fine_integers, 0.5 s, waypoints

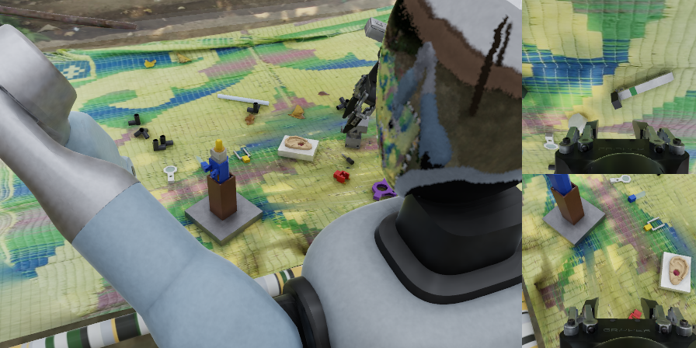R 580 -216 218, 19 39 -90, 91 -42 1, 57. L 597 330 90, 58 3 -81, -1 100 3, 47. Camera -243 272 883, 71 -24 -66, -32 -95 0
58010,-21612,21769,-24074,-15381,-5547,5700,59695,32959,9037,-11,25172,383,4697

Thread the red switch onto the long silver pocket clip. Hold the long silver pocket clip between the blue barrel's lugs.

58558,-23049,17796,-26019,-13132,-4980,5776,60376,33813,10358,4666,26191,178,4732
